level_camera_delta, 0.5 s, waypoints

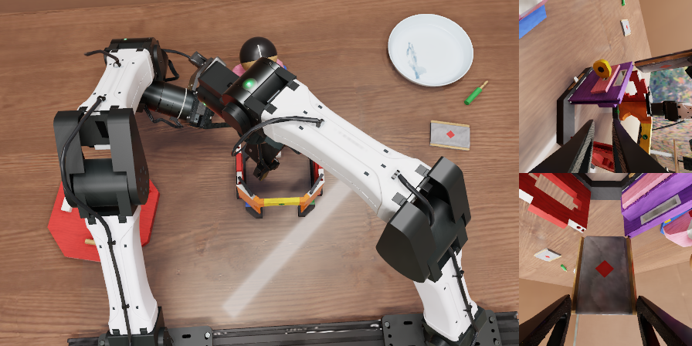R 70 673 338, 45 77 46, -73 0 69, 57. L -62 752 367, 90 42 -13, 34 -85 -40, 17. Camera 850, -2 94 33, 100 2 0

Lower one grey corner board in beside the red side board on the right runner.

R502502502500500501460 L500501500500500500501
